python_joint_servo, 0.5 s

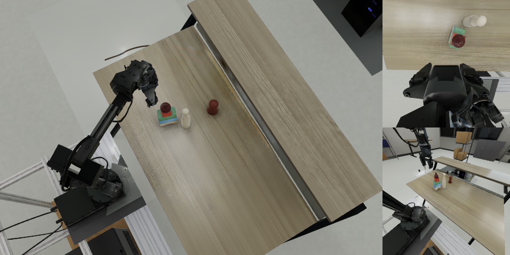R joints 35 -7 11 -3 86 32, 228 144 214, 1 0 -100, 1 -100 0, 49. Camera 150 -235 1105, 15 25 -96, 87 -49 1
arm.servo_j([0.610, -0.127, 0.199, -0.051, 1.495, 0.564])
arm.gripper.move(0.049)

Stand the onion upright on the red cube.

arm.servo_j([0.615, -0.136, 0.203, -0.051, 1.498, 0.571])
arm.gripper.move(0.050)
